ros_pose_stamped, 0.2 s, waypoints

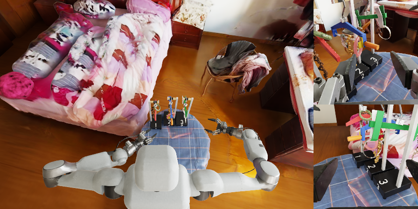R 451 -363 298, 39 90 -19, 92 -40 1, 94. L 371 36 325, 68 -69 -25, -71 -70 0, 47. Camera -100 -13 1442, 53 2 -84, 2 -100 -1
right_pose: {position: {x: 0.4511, y: -0.3633, z: 0.2985}, orientation: {x: -0.645, y: -0.425, z: -0.532, w: 0.347}}
right_gripper: {position: 0.0939}
left_pose: {position: {x: 0.3712, y: 0.0356, z: 0.3252}, orientation: {x: 0.729, y: -0.306, z: 0.564, w: 0.237}}
left_gripper: {position: 0.0474}

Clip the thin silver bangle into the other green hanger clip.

finished: true
